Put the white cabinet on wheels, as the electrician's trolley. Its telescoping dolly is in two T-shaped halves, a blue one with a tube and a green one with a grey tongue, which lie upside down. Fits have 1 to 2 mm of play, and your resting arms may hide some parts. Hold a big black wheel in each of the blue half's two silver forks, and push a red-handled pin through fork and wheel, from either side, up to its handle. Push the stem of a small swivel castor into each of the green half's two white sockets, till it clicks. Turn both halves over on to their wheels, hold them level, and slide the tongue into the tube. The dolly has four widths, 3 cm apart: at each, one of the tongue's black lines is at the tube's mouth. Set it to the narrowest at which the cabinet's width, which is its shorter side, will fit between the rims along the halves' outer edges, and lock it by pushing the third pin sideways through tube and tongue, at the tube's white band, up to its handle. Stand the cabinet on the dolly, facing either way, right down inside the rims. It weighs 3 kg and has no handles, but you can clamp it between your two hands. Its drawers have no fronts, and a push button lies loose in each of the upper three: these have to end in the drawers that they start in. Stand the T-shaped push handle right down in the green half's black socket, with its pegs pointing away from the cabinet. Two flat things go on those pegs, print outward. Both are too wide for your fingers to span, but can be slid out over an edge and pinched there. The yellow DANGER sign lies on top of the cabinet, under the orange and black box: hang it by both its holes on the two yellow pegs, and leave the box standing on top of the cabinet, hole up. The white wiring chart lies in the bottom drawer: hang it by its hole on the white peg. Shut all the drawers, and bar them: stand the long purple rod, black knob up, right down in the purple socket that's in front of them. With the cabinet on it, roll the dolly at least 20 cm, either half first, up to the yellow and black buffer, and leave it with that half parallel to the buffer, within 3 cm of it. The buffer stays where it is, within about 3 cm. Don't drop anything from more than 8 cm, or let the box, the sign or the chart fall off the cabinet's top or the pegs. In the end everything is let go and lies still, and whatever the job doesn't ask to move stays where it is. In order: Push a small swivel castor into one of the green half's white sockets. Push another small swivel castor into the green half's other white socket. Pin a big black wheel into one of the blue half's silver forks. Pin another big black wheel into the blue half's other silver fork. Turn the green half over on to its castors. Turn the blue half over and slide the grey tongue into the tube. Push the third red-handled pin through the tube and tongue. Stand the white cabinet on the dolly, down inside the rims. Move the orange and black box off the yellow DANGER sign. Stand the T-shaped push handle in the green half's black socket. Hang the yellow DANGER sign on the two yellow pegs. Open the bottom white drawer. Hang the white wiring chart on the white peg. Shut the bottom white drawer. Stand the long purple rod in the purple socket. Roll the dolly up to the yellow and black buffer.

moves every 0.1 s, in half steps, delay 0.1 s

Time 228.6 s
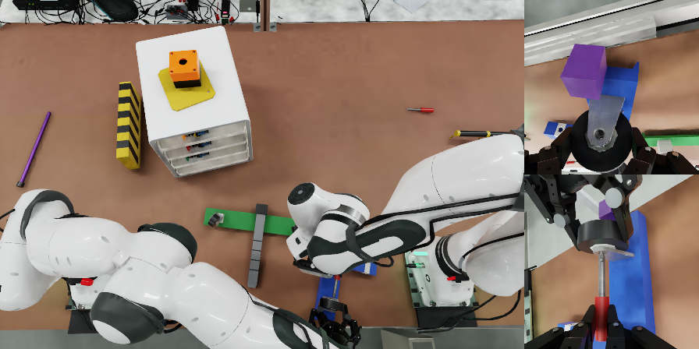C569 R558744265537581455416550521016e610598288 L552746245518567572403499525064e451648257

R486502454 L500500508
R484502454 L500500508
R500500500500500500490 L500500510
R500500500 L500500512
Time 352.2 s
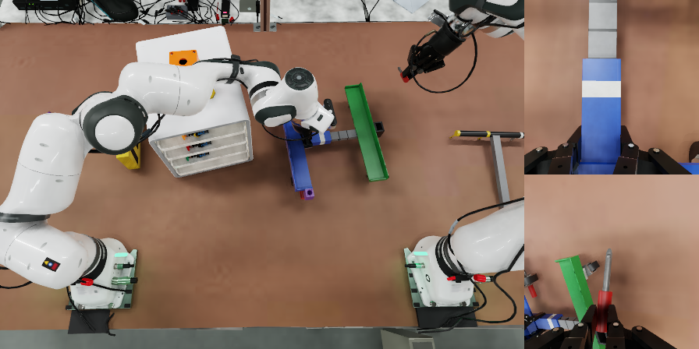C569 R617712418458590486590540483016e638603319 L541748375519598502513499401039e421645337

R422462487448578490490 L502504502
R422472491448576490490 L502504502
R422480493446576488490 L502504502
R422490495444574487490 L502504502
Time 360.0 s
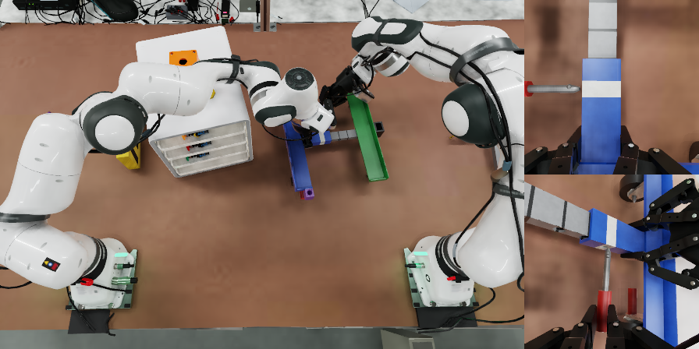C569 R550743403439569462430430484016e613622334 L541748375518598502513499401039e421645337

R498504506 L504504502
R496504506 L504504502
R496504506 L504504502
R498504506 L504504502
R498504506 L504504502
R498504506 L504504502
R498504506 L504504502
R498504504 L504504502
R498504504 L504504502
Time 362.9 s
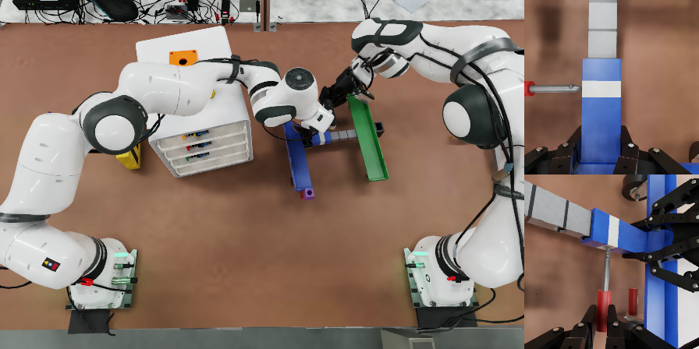C569 R550743402439570464430430483016e613621333 L541748375518598502513499401039e421645336

R500506502 L504504502
R500504502 L504504502
R498504504 L504504502
R498504504 L504504502
R498504504 L504504502
R498504504 L504504502
R498504504 L504504502
R498504504 L504504502
R498504504 L504504502
R498504504 L504504502
R498504504 L504504502
R498504504 L504504502
R498504504 L504504502
R498506504 L504504502
R498508502 L504504502
R498506498 L504504502
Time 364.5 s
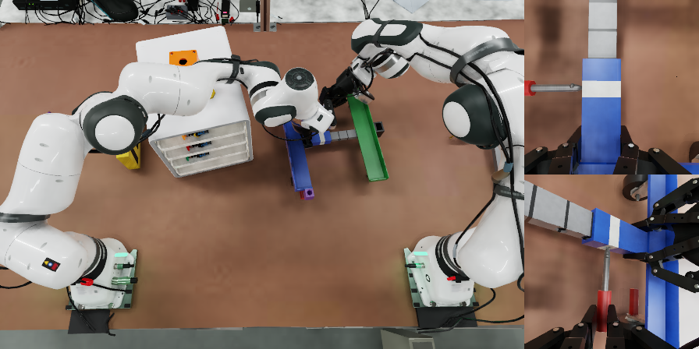C569 R550743402439570464430431483016e613621333 L541748375518598502513499401039e421645336

R500502492 L504504502
R500500488 L504504502
R500498482 L504504502
R502496478 L504504502
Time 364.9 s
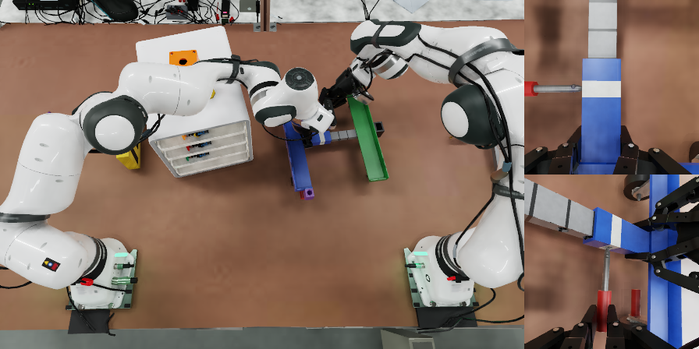C569 R550744402439571463430431483016e612621334 L541748375518598502513499401039e421645336

R504498472 L504504502
R506496472 L504504502
R508494468 L504504502
R508492462 L504504502
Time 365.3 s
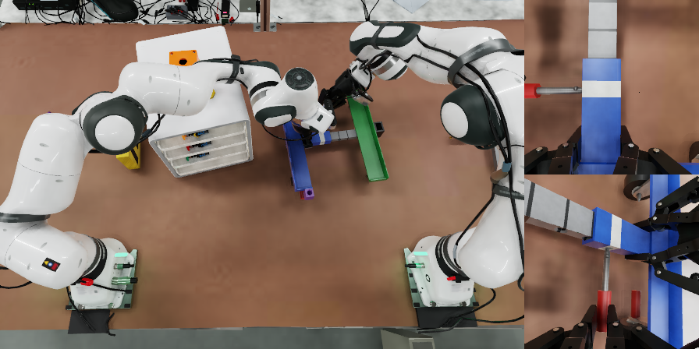C569 R549745402439570464430431483016e612621333 L541748375518598502513499401039e421645336

R508492460 L504504502
R510492454 L504504502
R510492448 L504504502
R510492446 L504504502
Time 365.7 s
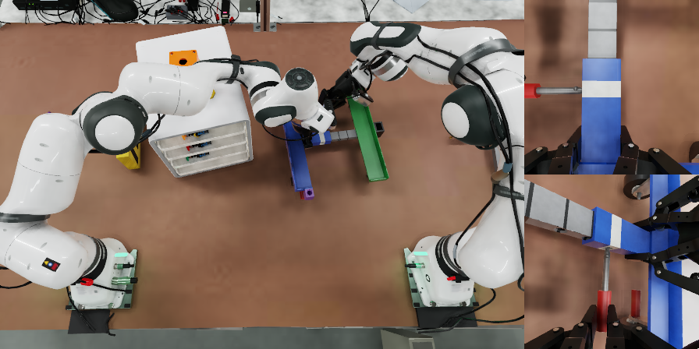C569 R549745402438570465430431483016e612621333 L541748375518598502513499401039e421645336

R511494442 L502504504
R511494438 L502504504
R511494436 L502504506
R500500500500500500490 L502504508
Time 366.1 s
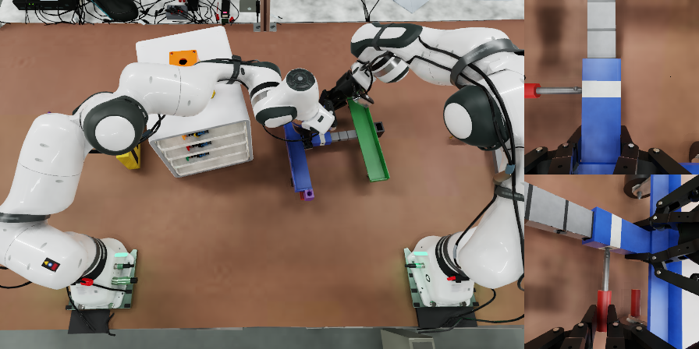C569 R550745401438571466430431483016e612620332 L541748375518598502513499401039e421645336

R500500500 L502504508
L502504508
L502504508
L502504508
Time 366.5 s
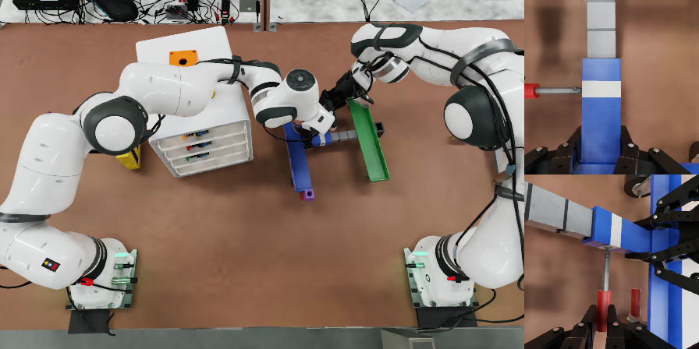C569 R550745401438571466430431483016e612620332 L541748374518598502513499401039e421645336

L502504508
L502504508
R502496498 L502504508
R502494500 L502504508
R504492500 L502504508
R504490502 L502504508
R506490498 L502504508
R506492496 L502504508
R506492490 L502504508
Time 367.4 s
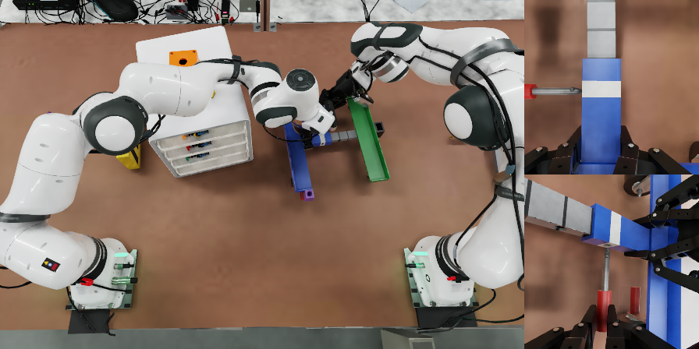C569 R550744402438571467430431483015e612620332 L541748374518598502513499401039e421645336

R506492488 L502504508
R506492488 L502504508
R506492488 L502504508
R506492488 L502504508
R506492488 L502504508
R506492488 L502504508
R508492488 L502504508
R508494490 L502502508
R506492490 L502504508
R504492492 L502504508
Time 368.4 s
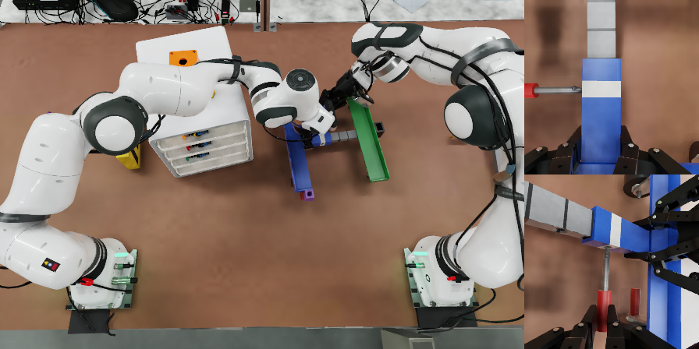C569 R550744401438571466430430483015e613620332 L541748374518598502513499401039e421645336

R502492494 L502504508
R502494496 L502504508
L502504508
L502504508
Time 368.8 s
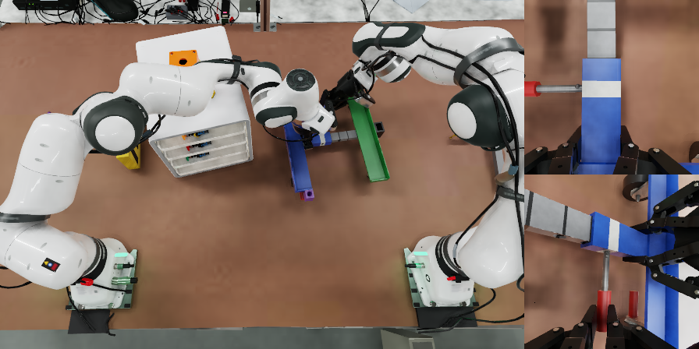C569 R550743400438571466430430483015e613619331 L541748374518598502513499401039e421645336

L502504508
L502504508
L502504508
L502502508
L502502508
L502504508
L502504508
L502504508
L502502508
L502502508
L502504508
L502502508
R500502496 L502504508
R500502490 L502504508
R502502488 L502502508
R502500484 L502502508
R502500480500502500490 L502502508
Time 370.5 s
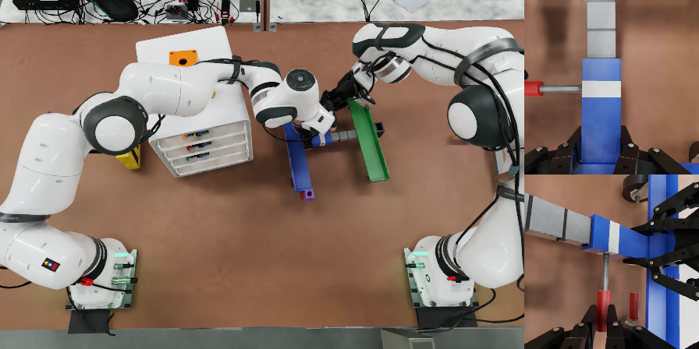C569 R550743399438571465430431483015e613618331 L541748374518598502513499401039e421645336

R502500480 L502502508
R502500478 L502504508
R502500478 L502504508
R502500482 L502502508
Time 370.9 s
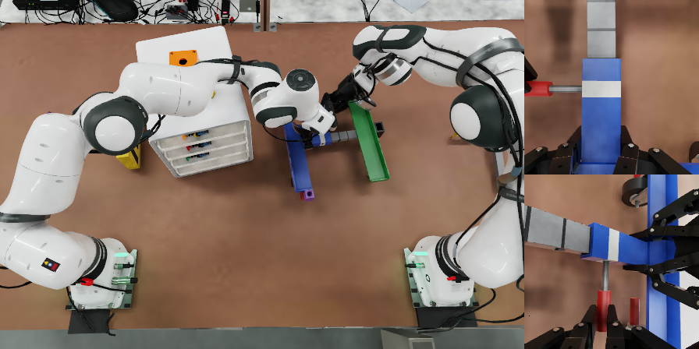C569 R551744397439571465430431484015e614617330 L541748374518598502513499401039e421645336

R502500482 L502504508
R502500480 L502504508
R500500482 L502502508
R500500482 L502502508
